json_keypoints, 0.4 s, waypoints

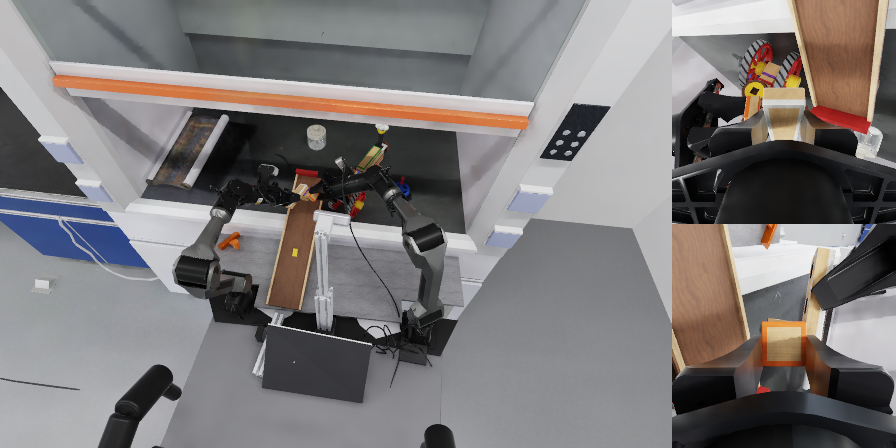R 294 93 184, 2 86 -52, -8 52 85, 31. L 267 164 183, 54 -60 -59, 40 80 -44, 31. Camera -461 -101 1108, 57 10 -82, 17 -98 1
{"right": {"points": [291.2, -9.6, 246.2, 296.0, 80.0, 162.6, 292.0, 106.2, 205.9]}, "left": {"points": [202.1, 235.8, 254.2, 276.9, 184.7, 171.5, 256.6, 143.8, 194.1]}}

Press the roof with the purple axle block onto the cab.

{"right": {"points": [293.8, -8.8, 241.7, 297.9, 85.2, 165.1, 295.5, 103.2, 195.4]}, "left": {"points": [199.4, 233.0, 256.8, 269.6, 172.7, 178.3, 254.6, 144.5, 194.9]}}
